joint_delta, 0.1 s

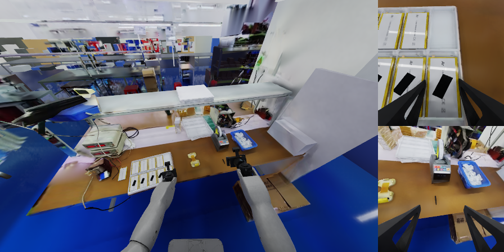R joints 6 -10 1 98 0 -40 1, 601 -285 222, 79 -7 -60, 4 -99 16, 89. L joints 0 12 -18 -76 38 28 -34, 566 226 42, 59 19 -78, 28 -96 -2, 67. Torso joints -84. Base. Camera 156 60 950, 74 -1 -67, -1 -100 0

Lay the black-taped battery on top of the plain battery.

R500500500500500500500501 L500500500500499499500485 B500500500
